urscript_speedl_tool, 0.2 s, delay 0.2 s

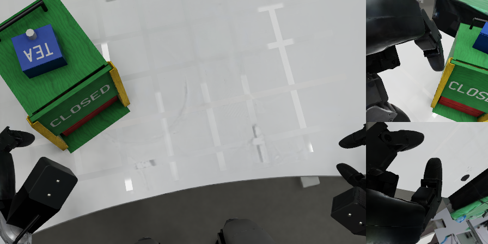R 258 771 132, -58 74 35, 13 -35 93, 25, tips -8 70 129, -5 103 127, -47 46 61. L -217 737 113, 38 87 30, 44 11 -89, 72, tips -4 -41 129, -4 -126 136, -43 -44 60. Camera 951, 0 97 24, 100 0 0

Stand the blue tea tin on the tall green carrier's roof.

speedl(in_tool([0.000, 0.000, 0.000, 0.00, 0.00, 0.00]), a=5) # right
rq_move(172) # right
set_thumb([0.000, 0.000, 0.000]) # right
set_index([0.000, 0.000, 0.000]) # right
set_middle([0.000, 0.000, 0.000]) # right
speedl(in_tool([-0.069, 0.159, 0.014, 0.25, 0.20, -0.01]), a=5) # left
rq_move(43) # left
set_thumb([0.000, 0.000, 0.000]) # left
set_index([0.000, 0.000, 0.000]) # left
set_middle([0.000, 0.000, 0.000]) # left
